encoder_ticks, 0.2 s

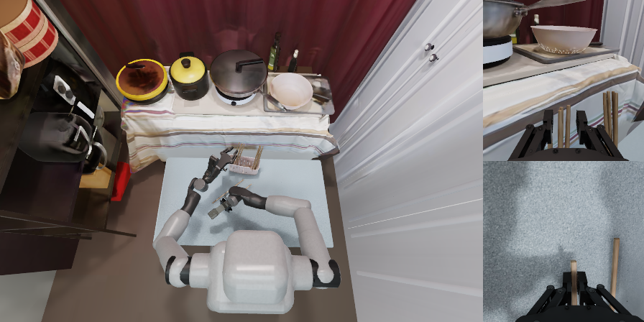R joints 54 1 -101 -67 -5 23 46, 308 137 47, -2 32 -95, 74 64 20, 7. L joints -19 29 38 -74 -38 -19 -18, 574 78 292, 76 -64 9, -64 -77 2, 26. Camera 55 46 1390, 38 -1 -92, 2 -100 2
2661,2054,901,1286,1993,2308,2572,7,1829,2372,2478,1204,1613,1827,1846,26

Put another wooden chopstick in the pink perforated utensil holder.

2660,2173,1005,1150,2041,2366,2587,0,1898,2484,2440,1018,1592,1955,1872,18
